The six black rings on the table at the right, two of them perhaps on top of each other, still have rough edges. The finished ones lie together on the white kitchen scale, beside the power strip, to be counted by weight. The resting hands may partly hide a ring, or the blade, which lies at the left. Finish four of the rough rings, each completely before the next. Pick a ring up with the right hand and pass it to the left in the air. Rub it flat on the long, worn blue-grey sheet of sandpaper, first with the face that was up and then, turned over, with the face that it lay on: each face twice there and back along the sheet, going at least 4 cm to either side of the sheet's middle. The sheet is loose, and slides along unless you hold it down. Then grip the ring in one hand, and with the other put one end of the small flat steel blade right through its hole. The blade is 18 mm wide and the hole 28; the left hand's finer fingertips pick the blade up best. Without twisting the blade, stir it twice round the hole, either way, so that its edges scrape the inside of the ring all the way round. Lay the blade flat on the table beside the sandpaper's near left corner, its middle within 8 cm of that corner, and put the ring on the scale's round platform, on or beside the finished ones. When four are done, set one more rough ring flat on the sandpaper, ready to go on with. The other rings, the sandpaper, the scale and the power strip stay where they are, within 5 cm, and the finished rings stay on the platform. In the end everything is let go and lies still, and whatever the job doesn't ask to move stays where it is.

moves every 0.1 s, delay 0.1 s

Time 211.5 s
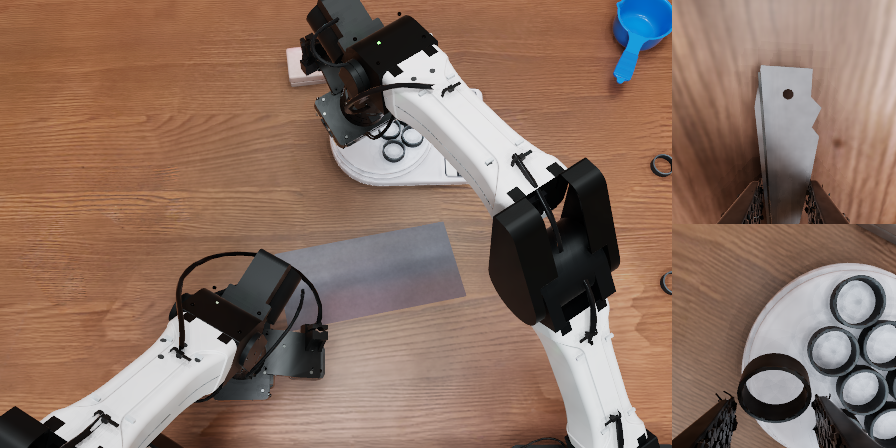C571 R503707357485596522584501554030 L471724279499600500502500400017

hold
hold
hold
R498507498 L500500500500500500534
R497514498 L500500500500500500534
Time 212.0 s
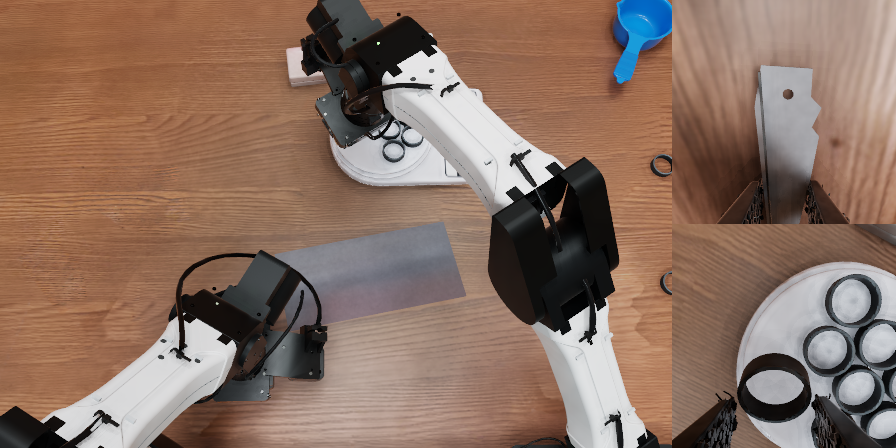C571 R504707357486596523584500554030 L471724279499600500502500400026

R498522497 L500500500500500500524
R501529493497500499490
R503525492497500498490 L500494500
R503518493497500498490 L500488500
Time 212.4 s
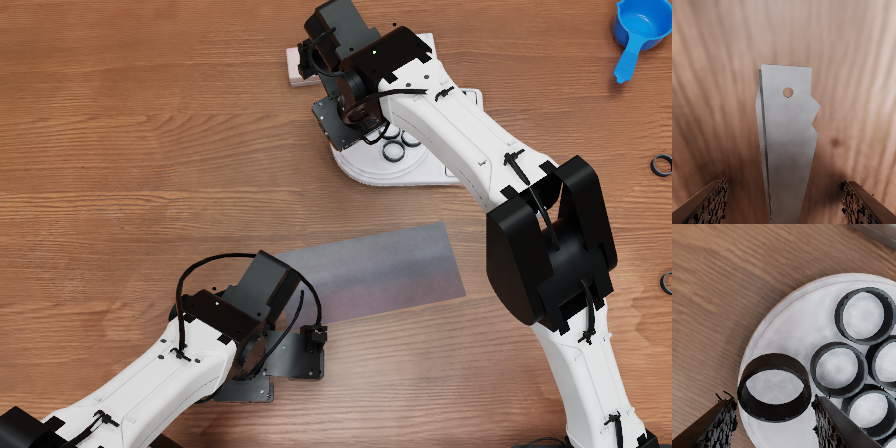C571 R502711358485596524584500554030 L471724279499600500502500400050

R503511494 L500479502499500494500
R502508496 L502470507499499487500
R503508495 L505467512501500477500
R503508495 L507469512503502471500
